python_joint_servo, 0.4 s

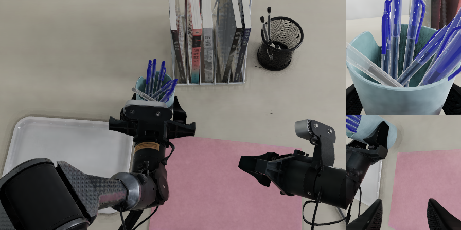R joints 6 69 -20 81 41 -50, 221 -133 134, 40 67 -62, 4 -70 -72, 47. L joints -56 119 -48 -65 -55 27, 374 53 75, 92 -2 -38, -5 -100 -7, 77. Camera 3 -4 853, 40 2 -92, 1 -100 -2
right.servo_j([0.103, 1.197, -0.348, 1.409, 0.710, -0.869])
right.gripper.move(0.047)
left.servo_j([-0.976, 2.072, -0.833, -1.134, -0.958, 0.469])
left.gripper.move(0.077)

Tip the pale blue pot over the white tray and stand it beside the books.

left.servo_j([-0.975, 2.061, -0.832, -1.127, -0.969, 0.467])
left.gripper.move(0.066)
